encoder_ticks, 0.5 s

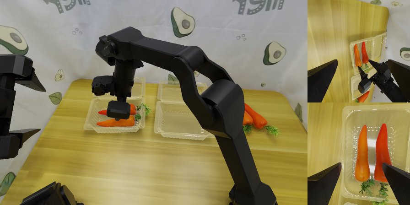R joints 45 128 116 -73 -16 -47, 291 124 91, -13 26 -96, 99 5 -12, 71. L joints 33 54 69 -82 22 -57, 181 268 237, 51 -12 -85, 85 -5 52, 86. Camera -48 6 530, 64 0 -76, 0 -100 0
2558,3509,3368,1223,1864,1516,71,2419,2658,2831,1114,2299,1395,86

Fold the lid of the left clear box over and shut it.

2547,3500,3406,1174,1863,1511,86,2419,2658,2831,1114,2299,1395,86
